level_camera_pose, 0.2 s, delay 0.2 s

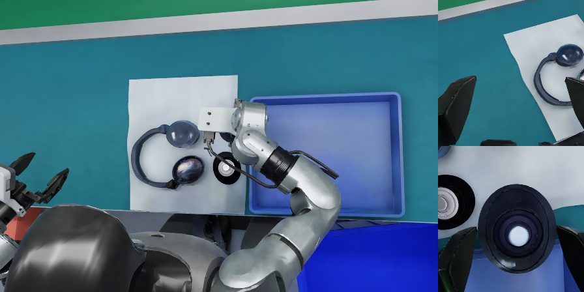R -119 775 111, -32 95 4, 14 1 99, 68. L -477 623 25, 33 60 73, 92 -3 -39, 82. Camera 850, -20 98 9, 98 20 0
R470694278468595504514501599068 L381656256533560573592497461082

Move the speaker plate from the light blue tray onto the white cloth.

R458697280469595505519501598052
